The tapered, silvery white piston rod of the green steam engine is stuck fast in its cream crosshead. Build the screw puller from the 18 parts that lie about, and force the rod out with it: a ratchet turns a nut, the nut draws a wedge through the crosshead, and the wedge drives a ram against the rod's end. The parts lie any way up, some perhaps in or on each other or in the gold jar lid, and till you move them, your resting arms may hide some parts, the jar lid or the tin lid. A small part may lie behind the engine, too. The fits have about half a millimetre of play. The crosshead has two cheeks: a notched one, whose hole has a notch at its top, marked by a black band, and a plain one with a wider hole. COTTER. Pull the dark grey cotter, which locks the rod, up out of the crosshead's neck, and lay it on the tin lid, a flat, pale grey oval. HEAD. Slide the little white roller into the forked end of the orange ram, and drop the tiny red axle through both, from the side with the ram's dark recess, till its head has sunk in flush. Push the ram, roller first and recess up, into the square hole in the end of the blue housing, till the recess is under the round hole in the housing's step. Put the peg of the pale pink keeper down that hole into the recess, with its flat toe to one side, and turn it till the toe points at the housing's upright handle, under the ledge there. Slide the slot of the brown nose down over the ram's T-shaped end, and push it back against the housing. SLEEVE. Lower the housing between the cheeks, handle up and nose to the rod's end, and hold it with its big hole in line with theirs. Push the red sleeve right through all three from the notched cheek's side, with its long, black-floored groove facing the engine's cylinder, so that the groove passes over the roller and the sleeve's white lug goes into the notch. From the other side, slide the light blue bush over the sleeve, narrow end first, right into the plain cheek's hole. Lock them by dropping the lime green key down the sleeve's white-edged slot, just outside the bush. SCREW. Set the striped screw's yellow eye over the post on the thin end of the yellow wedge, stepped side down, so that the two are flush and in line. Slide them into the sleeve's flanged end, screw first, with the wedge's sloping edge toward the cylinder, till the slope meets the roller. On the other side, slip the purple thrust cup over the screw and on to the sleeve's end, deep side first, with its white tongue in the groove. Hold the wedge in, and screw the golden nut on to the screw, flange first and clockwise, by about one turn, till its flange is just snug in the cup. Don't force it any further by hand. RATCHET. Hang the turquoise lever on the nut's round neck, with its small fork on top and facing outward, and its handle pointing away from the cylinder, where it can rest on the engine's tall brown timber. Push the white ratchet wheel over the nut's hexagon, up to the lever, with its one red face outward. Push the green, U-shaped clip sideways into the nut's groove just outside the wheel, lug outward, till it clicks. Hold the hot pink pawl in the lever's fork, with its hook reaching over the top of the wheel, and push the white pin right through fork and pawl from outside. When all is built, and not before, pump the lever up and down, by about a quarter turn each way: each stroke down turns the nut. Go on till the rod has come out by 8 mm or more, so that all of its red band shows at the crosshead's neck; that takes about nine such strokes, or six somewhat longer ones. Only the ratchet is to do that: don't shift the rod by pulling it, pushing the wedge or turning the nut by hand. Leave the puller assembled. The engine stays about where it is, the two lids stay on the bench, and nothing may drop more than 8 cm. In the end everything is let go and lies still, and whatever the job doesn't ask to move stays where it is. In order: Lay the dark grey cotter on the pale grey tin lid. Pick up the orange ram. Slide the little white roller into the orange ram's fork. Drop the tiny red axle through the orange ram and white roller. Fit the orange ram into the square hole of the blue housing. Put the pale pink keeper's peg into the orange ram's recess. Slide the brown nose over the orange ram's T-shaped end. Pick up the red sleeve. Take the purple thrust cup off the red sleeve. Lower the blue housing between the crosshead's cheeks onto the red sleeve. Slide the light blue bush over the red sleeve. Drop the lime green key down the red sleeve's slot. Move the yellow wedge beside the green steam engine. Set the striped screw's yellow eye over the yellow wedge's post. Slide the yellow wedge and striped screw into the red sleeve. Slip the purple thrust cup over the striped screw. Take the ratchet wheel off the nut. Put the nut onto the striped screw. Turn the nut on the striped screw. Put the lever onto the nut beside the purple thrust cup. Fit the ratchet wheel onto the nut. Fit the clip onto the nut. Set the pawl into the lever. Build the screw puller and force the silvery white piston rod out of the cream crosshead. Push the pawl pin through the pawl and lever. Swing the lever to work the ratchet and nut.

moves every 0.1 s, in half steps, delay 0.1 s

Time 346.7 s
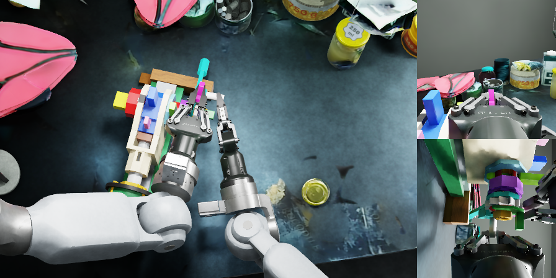C572 R510789376481492598497400491014e582767238 L500777375523524594597505476010e410705288

R486504495
R486504495
R486504495
R486504495
R486504495
R486504495
R486504495
R486504495
R486504495
R486504495
R486504495
R486504495498496500514 L500500500500500498514
R486504495498496500509 L500500500500500498509
R486504495500496500506 L500500500500500500506
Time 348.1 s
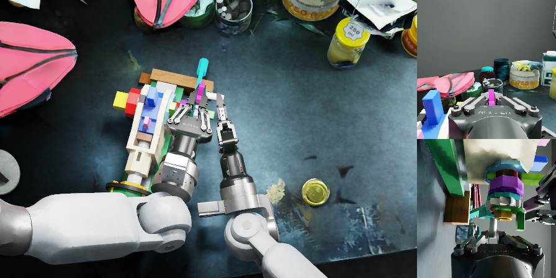C572 R509790375480493598497400492022e581767238 L501777374523524594597504475018e410705288

R492496497 L498498504
R496496500 L498498504
R496496500 L498498504
R514496495 L493494483
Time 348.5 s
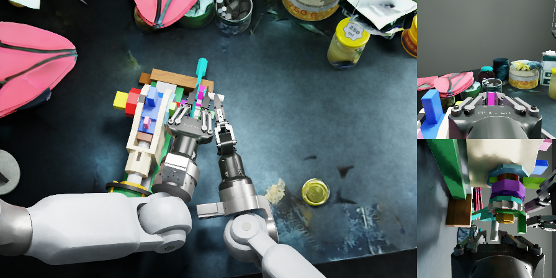C572 R508790375479492598497400492023e582767238 L501777374523524594597505475018e410705288

R531496491 L491490469
R533498493 L494496471
R532496497 L498496476
R532494497 L496494476
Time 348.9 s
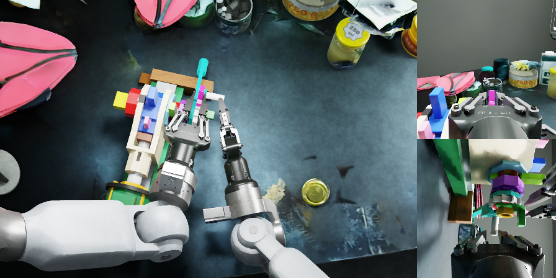C572 R511791373478493597497400492022e585766236 L499776370523523595597505475018e408705286

R535494495 L496496476e483508483
R528492496 L498496480e485510483
R524492498 L496498482
R524492500 L499498484
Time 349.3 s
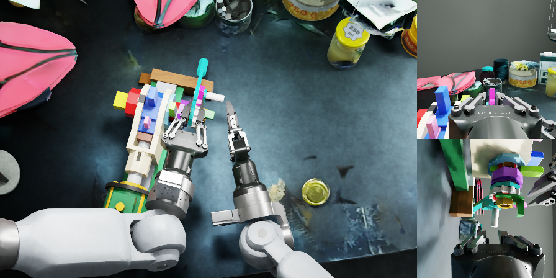C572 R516791371478493597497400492022e588765234 L498774366523523595597505475018e406705284

R524494500 L497500484
R524494500 L498500482
R520494502 L497502486
R514492503 L501502492
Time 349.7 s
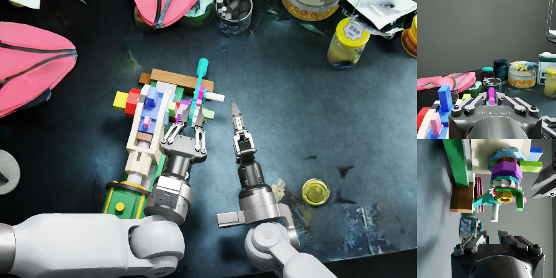C572 R518791371478493597497400492022e590765233 L498774363523523595597505475018e405705283

R510492503 L498504496
R510492505 L498504498
R510494505
R510494505
R506494502
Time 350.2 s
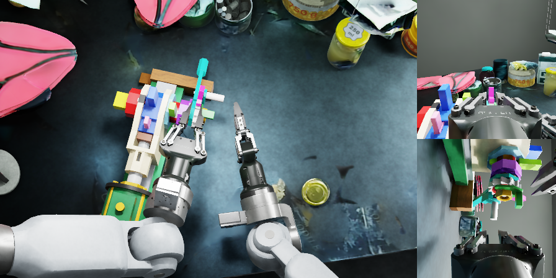C572 R519791371478493597497400492022e590765233 L497774363523523594597505475018e404705283

R504496502
hold
hold
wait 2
R495506514486482501516 L462482471488500501500
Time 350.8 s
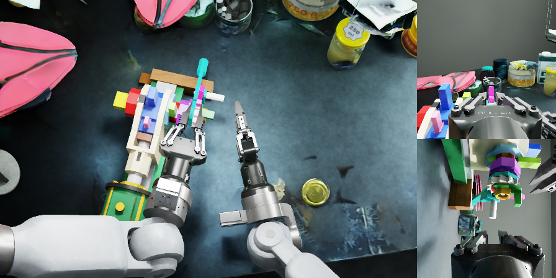C572 R519790371479492597497400491022e593764234 L497774363523524594597505475018e401702280

R490512527474466502516 L423466441478498502500
R493500540476460502512 L397460437474498502500
R488500545476458504500 L399474439472500502500
R488504547474458502500 L387486454474498502500
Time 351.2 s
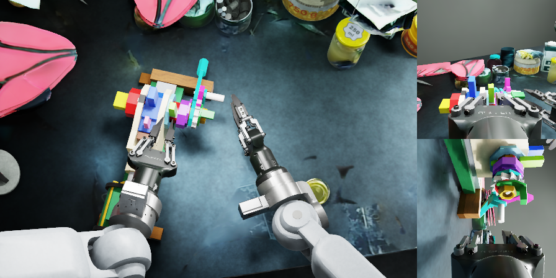C572 R516795377453511587500401513038e604761243 L477770352521542588597503476018e388690264

R490504549474458502500 L389494461472498502500
R492508549474460502500 L380508474470496503500
R496512552474460500500 L379514484472496504500e472476381
R494512550474460502500e510472615 L387540511471496506500e487492439
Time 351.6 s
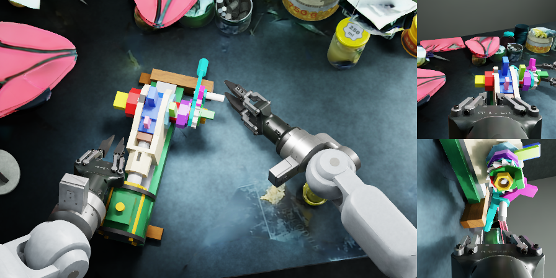C572 R512797385428526565495406533038e612756261 L454773344519562576597499476018e378680243

R496514552474460502500 L395560535471496506500
R497518542476464500500 L437534535486496505500
R499516538478470500500 L468506521
R498512520486484499500 L500496506
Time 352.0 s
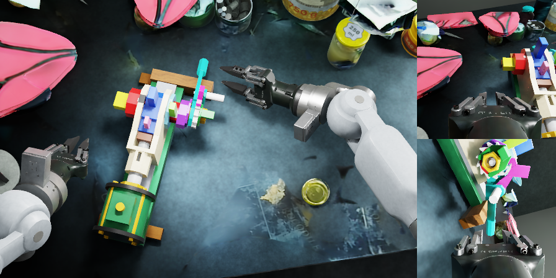C572 R511799391415532541488412545038e611751279 L441781348516571568598499479018e377679238

R501508512496496498500e502484528 L502496504
R496508496e507490509 L500496504
R500506496 L500496504
L502496504
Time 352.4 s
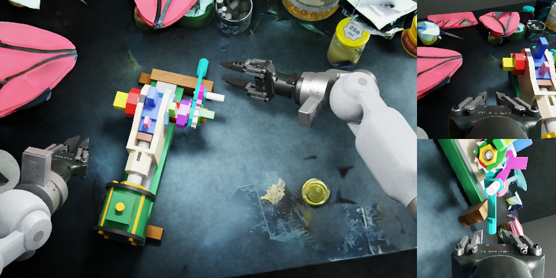C572 R511800393413534536486413548038e610749286 L441781348516571568598499479018e377679238

L500498504
hold
hold
hold
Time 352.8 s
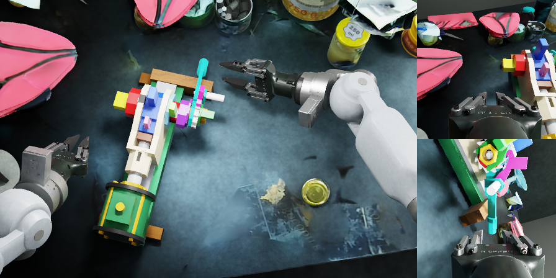C572 R511800393413534536485413548038e609749286 L441781348516571569598499479018e377679238

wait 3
R477508510
R460514517
R461510515
R473512512e488490527
R477512512e492486529
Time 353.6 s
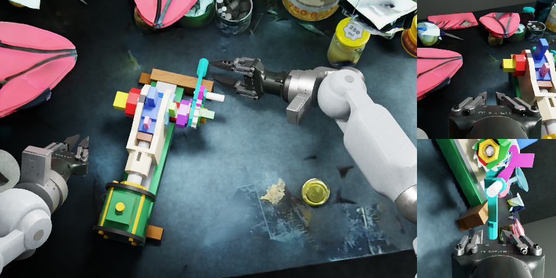C572 R505802395413534535485413548038e605750289 L441780348516571569598499479018e377679238

R479512508
R487506507
R487506507
R487506507e495490518
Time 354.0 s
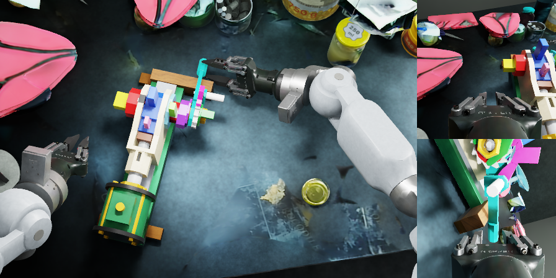C572 R501804397413535535485413548038e603748293 L441780348516571569598499479018e377679238

R485506507e496488520
R488506505
R489506507
R488504505
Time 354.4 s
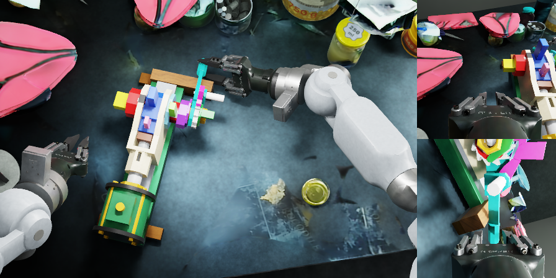C572 R499805398413535535485413548038e603747296 L441780348516571569598499479018e377679238

R494502503500500500488
R498502502500500500488e501492508
R500500502500500500491e503492508
hold
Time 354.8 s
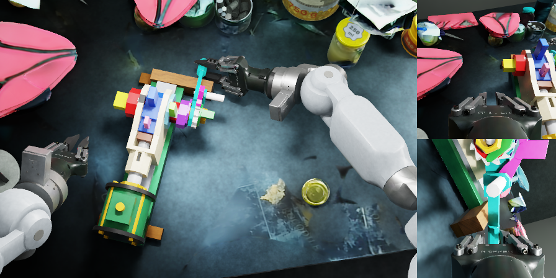C572 R497805398413534535485413548028e602746297 L441780348516571569598499479018e377679238

hold
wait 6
R503478508516500495500
R504456518535500493500
R503424516555498489500
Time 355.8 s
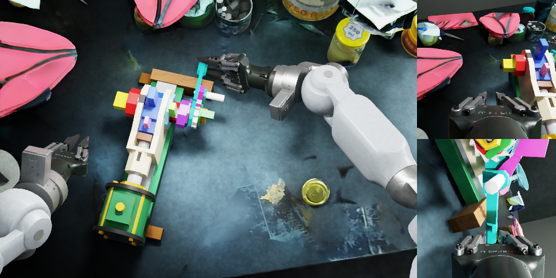C572 R498802401414533539483410540027e604745296 L441780348516571569598499479018e377679238

R503408514566498483500
R496384496578498482500e560474483
R492370481588498481500
R482374448592496478500
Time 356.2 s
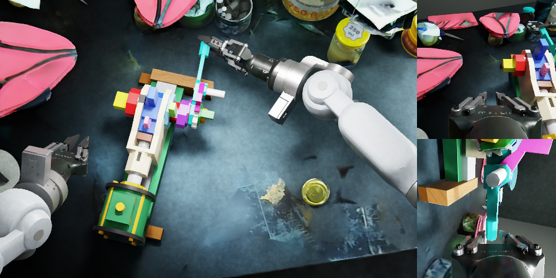C572 R500782405418520554471405491027e613742294 L441780348516571569598499479018e377679238

R476374432592496478500
R469392409590496479500
R468406397588496479500
R469436393578496480500
